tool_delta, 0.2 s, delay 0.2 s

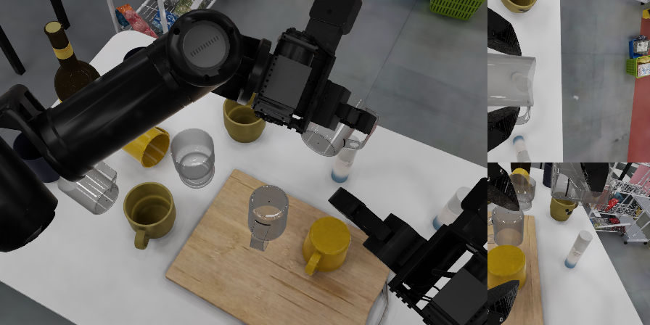R 164 690 315, -25 68 69, 70 62 -36, 92. L 148 624 452, 43 80 41, 82 -16 -55, 68. Camera 837, 0 86 51, 100 0 0

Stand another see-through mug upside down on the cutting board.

R501494495501515469501 L503527499497500497459
